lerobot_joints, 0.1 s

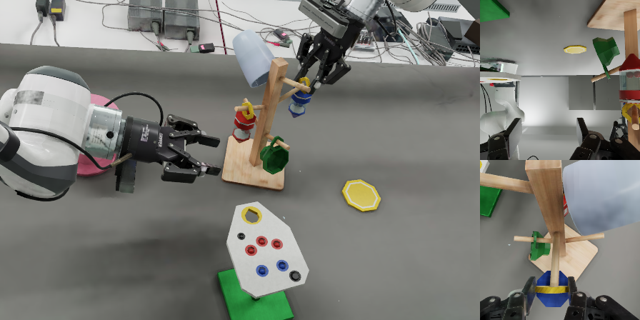R joints 48 30 -26 -87 39 108 -104, 556 -119 249, -19 36 -91, 90 43 -2, 38. L joints -17 6 -9 -145 -104 114 -30, 360 101 230, -5 -97 -24, 100 -5 -2, 64. Camera -116 197 787, 63 -19 -75, -13 -98 14
{"right_j1.pos": 48.0, "right_j2.pos": 30.0, "right_j3.pos": -25.9, "right_j4.pos": -87.4, "right_j5.pos": 38.6, "right_j6.pos": 107.7, "right_j7.pos": -103.7, "right_grip.pos": 44, "left_j1.pos": -17.0, "left_j2.pos": 6.2, "left_j3.pos": -9.2, "left_j4.pos": -144.5, "left_j5.pos": -103.9, "left_j6.pos": 114.5, "left_j7.pos": -29.6, "left_grip.pos": 75}

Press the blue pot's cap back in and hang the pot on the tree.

{"right_j1.pos": 48.0, "right_j2.pos": 30.5, "right_j3.pos": -25.9, "right_j4.pos": -87.0, "right_j5.pos": 38.7, "right_j6.pos": 108.0, "right_j7.pos": -103.6, "right_grip.pos": 0, "left_j1.pos": -17.0, "left_j2.pos": 6.2, "left_j3.pos": -9.2, "left_j4.pos": -144.5, "left_j5.pos": -103.9, "left_j6.pos": 114.5, "left_j7.pos": -29.6, "left_grip.pos": 75}
